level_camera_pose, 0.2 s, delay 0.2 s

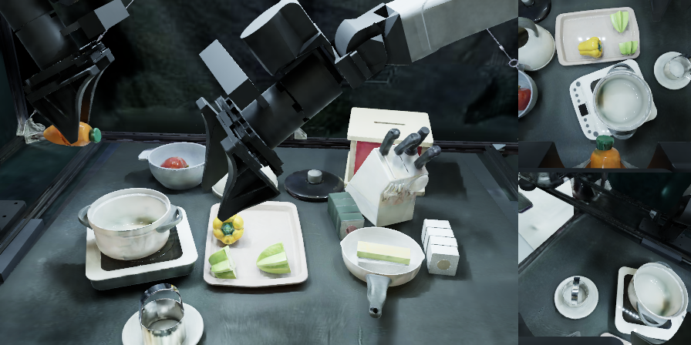R -50 315 531, -77 61 -20, -39 -20 90, 57. L -259 276 651, 45 89 -3, -8 0 -100, 28. Camera 474, 0 47 88, 100 0 0
R488579383423561480461480590057 L435569413545589497492500400028

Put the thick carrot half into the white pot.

R500575378423560481463481591059 L435569413545589497492500400000
